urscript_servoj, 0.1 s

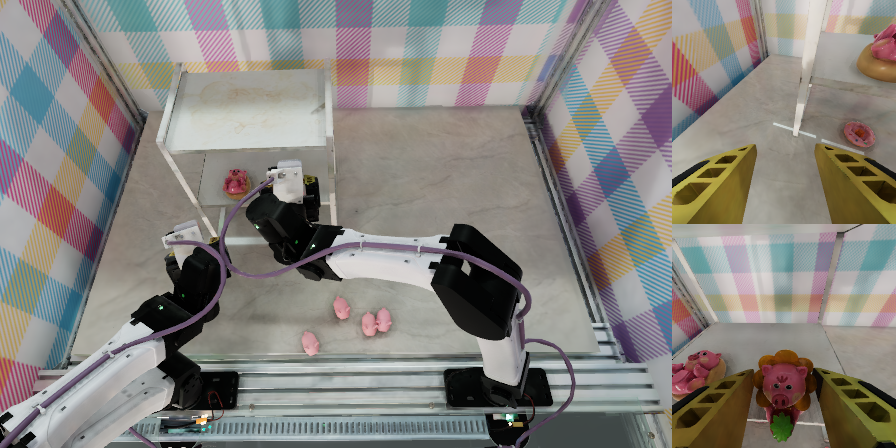R joints 63 115 82 8 55 21, 362 96 209, 97 8 -25, 8 -100 0, 57. L joints -32 44 18 -12 -45 -29, 257 287 132, 84 31 -45, 35 -94 0, 56. Camera -107 1 854, 50 1 -87, -1 -100 -1
servoj([1.1035, 2.0027, 1.4348, 0.1336, 0.9660, 0.3644]) # right
rq_move(98) # right
servoj([-0.5519, 0.7640, 0.3152, -0.2124, -0.7870, -0.5017]) # left
rq_move(103) # left

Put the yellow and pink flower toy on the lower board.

servoj([1.0786, 2.0303, 1.4640, 0.1266, 0.9304, 0.3486]) # right
rq_move(181) # right
